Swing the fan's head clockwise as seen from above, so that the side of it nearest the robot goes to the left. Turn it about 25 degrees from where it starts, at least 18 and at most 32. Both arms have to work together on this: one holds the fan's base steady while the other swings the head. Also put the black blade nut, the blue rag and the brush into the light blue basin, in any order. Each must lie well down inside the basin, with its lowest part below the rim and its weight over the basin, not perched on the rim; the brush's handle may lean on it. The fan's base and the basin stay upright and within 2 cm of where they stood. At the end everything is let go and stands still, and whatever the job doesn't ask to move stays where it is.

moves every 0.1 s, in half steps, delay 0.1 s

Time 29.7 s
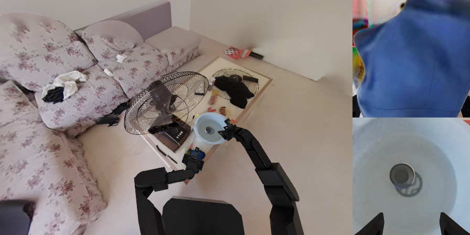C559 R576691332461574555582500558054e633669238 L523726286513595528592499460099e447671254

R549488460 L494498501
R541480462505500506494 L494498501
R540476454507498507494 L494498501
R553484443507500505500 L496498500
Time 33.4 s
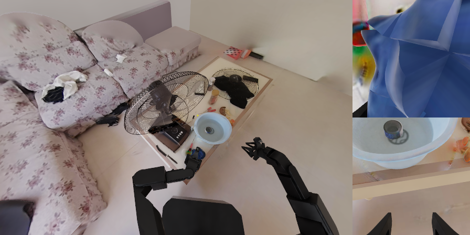C559 R606689303457567561582501557040e660675205 L524720287515595528589500454061e446665255

L501384514515522491500
L501386512513520491500
L503398512511520493500
L501410510511516493500
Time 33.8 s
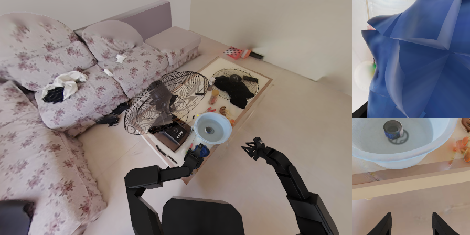C559 R606689303457567561582501557040e660675205 L526698289525591533580499440061e441654254

L497452506506506495500
L494486501
L494504497
L494506497
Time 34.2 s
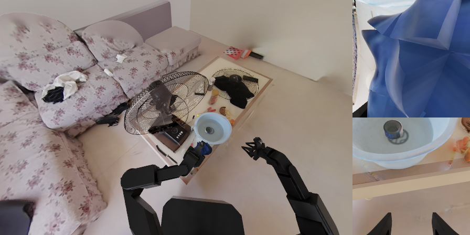C559 R606689303457567561582501557040e660675205 L526689291530589536577500436061e439649254

L494506497
L494506497
L496504496
L498502496
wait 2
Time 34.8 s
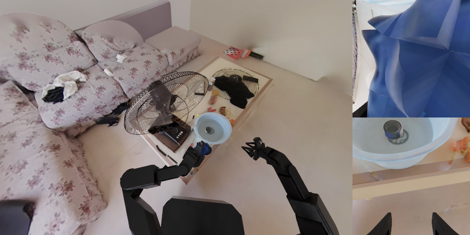C559 R606689303457567561582501557040e660675205 L526689291529589535577500436061e438649253

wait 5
L518500524
L537498549500496500500
L550494568500490500500
L562492565502494500500
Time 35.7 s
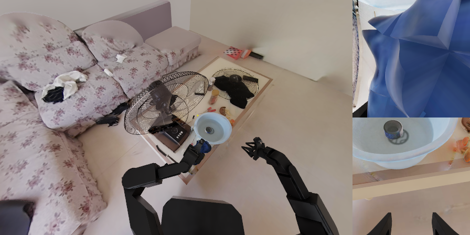C559 R606689303457567561582501557040e660675206 L527690295528590534578499438061e441649255

L558484569504494500500
L537484551504494500500e548470520
L538484549504494500500e550470520
L543484558504496504500
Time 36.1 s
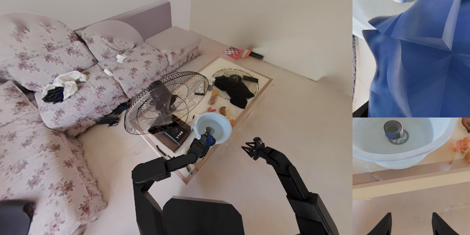C559 R606689303457567561582501557040e660675206 L535690305528590535581498441061e452648260

L560486569504494502500
L546484548504496500500
L538484549504494500500
L542484561504494502500
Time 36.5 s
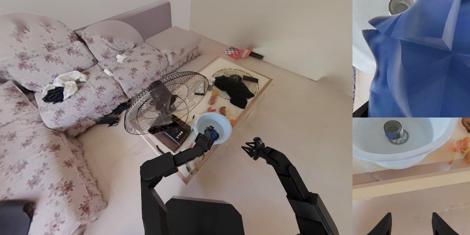C559 R606689303457567561582501557040e660675206 L543690314526590536582498443061e463646263

L556480569504492502500
L546480546504494500500
L540484547504494500500
L541486559504494500500
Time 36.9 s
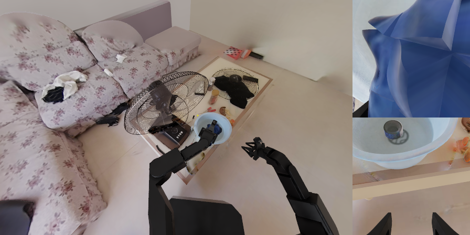C559 R606689303457567561582501557040e660675205 L550689324525590537584499446061e474644265

L554484569504492500500
L546480544504494500500
L533504537502494502500
L530528541502496502500
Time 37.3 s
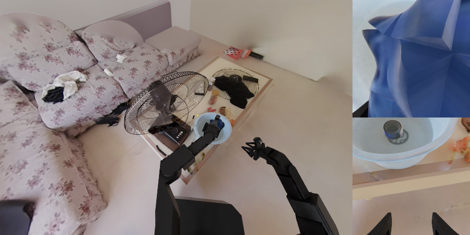C559 R606689303457567561582501557040e660675205 L557689332524589538586499449061e485643265

L534544545500492500500
L530562523
L515574507
L502572502
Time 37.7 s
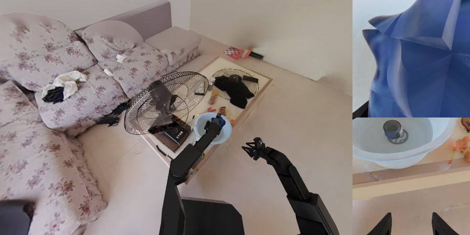C559 R607689303457567561582501557040e660675205 L562697340524589540587498451061e497645265

L504554502
L514536499
L520526496
L518524496
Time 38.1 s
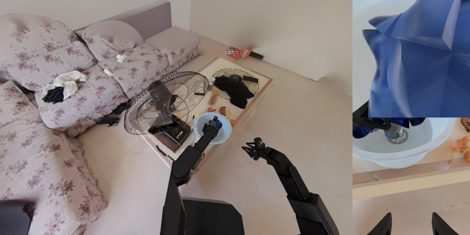C559 R607689303457567561582501557040e660675205 L561708341524589539588498452061e499651264

L516522499
L514518499
L514514497
L516514497
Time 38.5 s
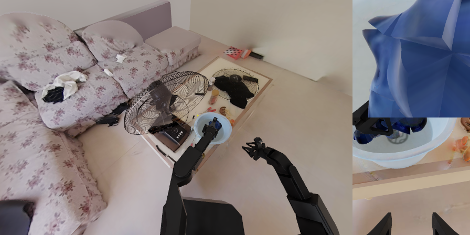C559 R607689303457567561582501557040e660675205 L561712341524589539588498452061e501653264

L516516497
L516514497
L516508495
L516502497
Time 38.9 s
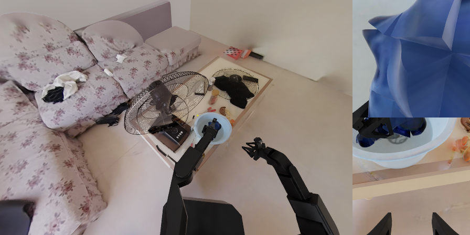C559 R607689303457567561582501557040e660675205 L561715341524589539588498452061e502654263

L516498497
L516498497
L518498496
L518498496
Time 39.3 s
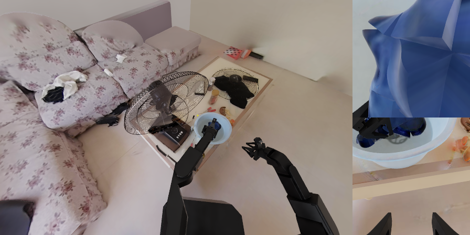C559 R607689303457567561582501557040e660675205 L561715341523589539588498452061e502654263

L516496495
L506496497
hold
hold
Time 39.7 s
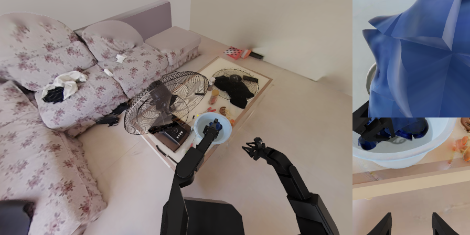C559 R607689303457567561582501557040e660675205 L563715340523589539587499451061e504654263

L498498500502500502517
L498496500502500502517
L500496500500500500511
L496496502
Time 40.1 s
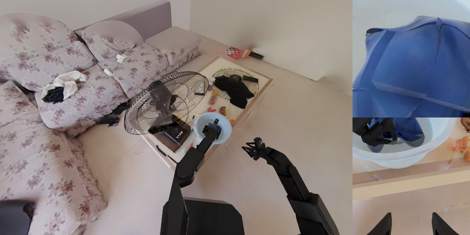C559 R607689303457567561582501557040e660675205 L564715340523589540587500451076e504654263

L494496503
L496496500
L494468501
L494438503
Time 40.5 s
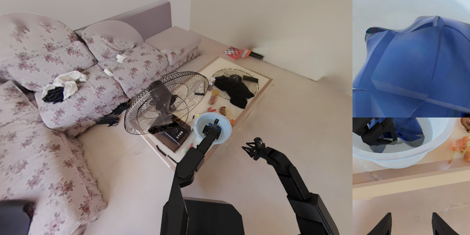C559 R607689303457567561582501557040e660675205 L564715339522589539587500451077e503654263

L495440511
L493430511510498495500
L490430501509498493500
L490418497511502491500
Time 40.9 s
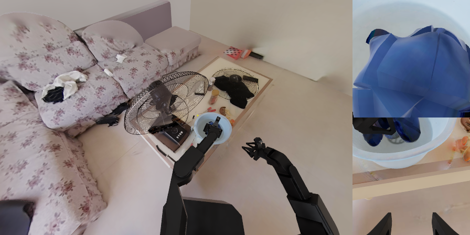C559 R607689303457567561582501557040e660675205 L564705339522588542588501452077e500650264

L494432503509502493500
L491434495509502493500
L481436486509500493500
L468420485513502493500
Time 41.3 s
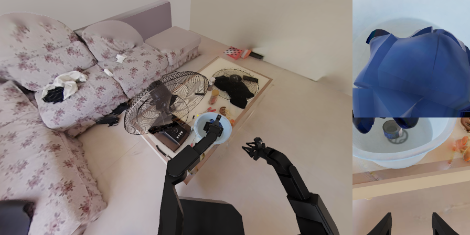C559 R607689303457567561582501557040e660675205 L562694338526585547587500452077e492646265

L476436496510500495500
L471448487511502493495e442502499
L458458476515500491495e421518495
L441462465515500489500
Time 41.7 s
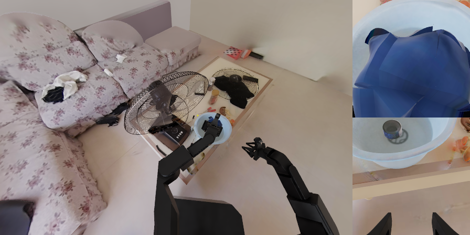C559 R607689303457567561582501557040e660675205 L557683336529579554588501452074e481644265

L452484480510500495500
R482500496 L461484474508502495495
R465500491500498500500 L457478468511500493495
R451502486500494498500 L436476464513500491500
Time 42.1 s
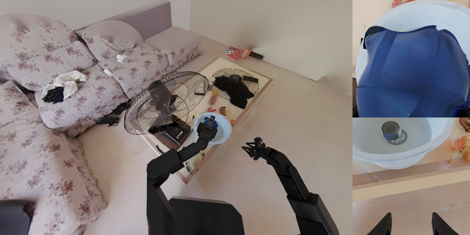C559 R607688303458567561583501556040e660675205 L549679332531575559588501453071e469646264

R463506491 L446486481510498495500
R447506489500494498500 L454484476510500495494
R432512484498494496500 L453478468511502493494
R412514478498490496500 L434476464513500493500
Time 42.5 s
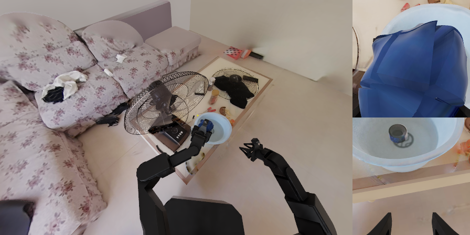C559 R600687301458567561583501556040e659676207 L538674326535567565588501453067e455648261

R436510484500492498500 L444486481510496495500e445522475
R440508482500492498500 L454484476508500495494e449524475
R436510482498496496500 L453482468509500491504
R411512476498490498500 L431476466513498493500
